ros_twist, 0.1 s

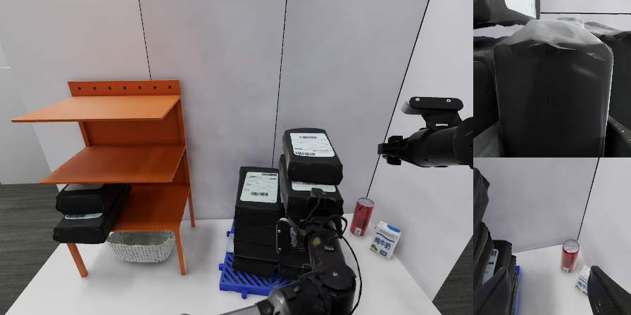R 359 -381 460, 86 -17 -48, -19 -98 1, 55. L 359 -212 329, 98 -18 -3, 3 -1 100, 62. Camera -90 -22 683, 89 -2 -45, -3 -100 -1

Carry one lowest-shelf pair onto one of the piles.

right_twist: {linear: {x: 0.000, y: 0.000, z: 0.000}, angular: {x: 0.00, y: 0.00, z: 0.00}}
right_gripper: {position: 0.055}
left_twist: {linear: {x: -0.001, y: -0.005, z: -0.003}, angular: {x: -0.03, y: -0.01, z: -0.02}}
left_gripper: {position: 0.021}
